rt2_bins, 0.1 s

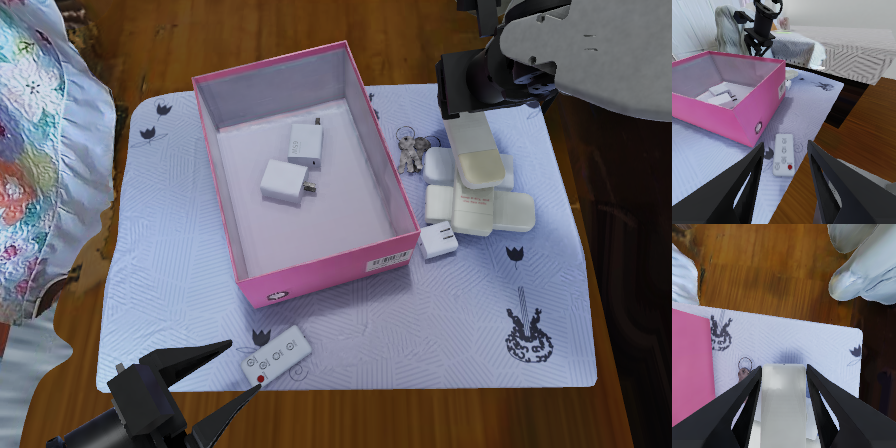R 680 -242 71, 47 2 -88, 2 -100 -1, 53. L 379 72 90, 43 -83 -35, -89 -46 0, 50. Base. Camera 320 -25 551, 39 -5 -92, -16 -99 -1

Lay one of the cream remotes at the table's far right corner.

0 131 124 129 128 127 141 221 128 128 128 128 128 128 108 128 128 128
